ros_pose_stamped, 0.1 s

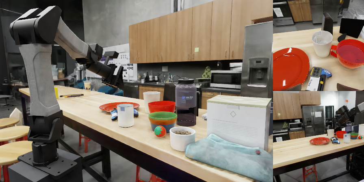R 429 49 164, 85 -28 -45, -34 -94 -6, 74. Camera -265 -484 263, 84 52 -13, 52 -85 -3
pose: {position: {x: 0.4293, y: 0.0494, z: 0.1644}, orientation: {x: 0.835, y: -0.163, z: 0.522, w: 0.066}}
gripper: {position: 0.0740}

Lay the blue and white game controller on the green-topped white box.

pose: {position: {x: 0.4357, y: 0.0488, z: 0.1149}, orientation: {x: 0.822, y: -0.223, z: 0.512, w: 0.114}}
